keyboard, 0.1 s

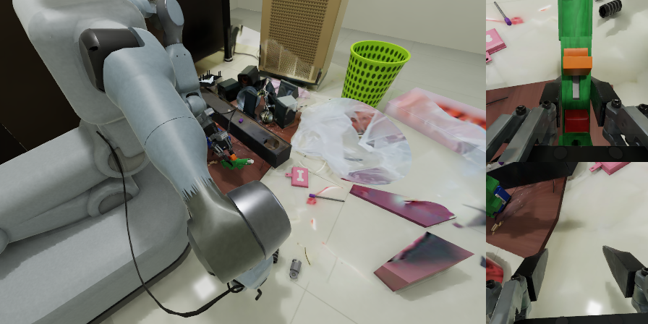R 51 785 453, 12 55 83, 84 39 -38, 60. L -43 752 691, 58 58 -57, -70 0 -71, 26. Camera 893, 0 74 68, 100 0 0

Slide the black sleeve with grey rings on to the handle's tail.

R> d2 f2 s6 k1 l1 x1 L> x26
